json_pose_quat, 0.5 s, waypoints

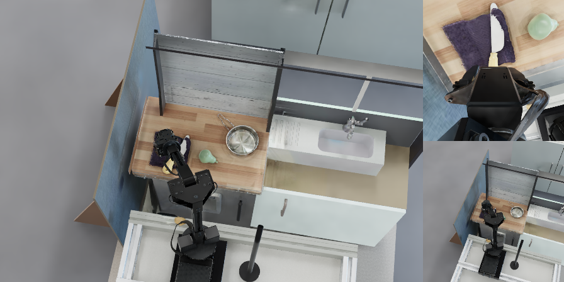R 240 127 66, 1 0 -100, -34 -94 0, 47. Camera -431 -105 1793, 39 6 -92, 16 -99 0
{"arm": {"position": [0.240, 0.127, 0.066], "rotation": [0.001, -0.985, 0.173, -0.007], "gripper": 0.047}}

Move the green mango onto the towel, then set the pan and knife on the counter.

{"arm": {"position": [0.236, 0.129, 0.029], "rotation": [-0.001, -0.985, 0.172, -0.006], "gripper": 0.048}}
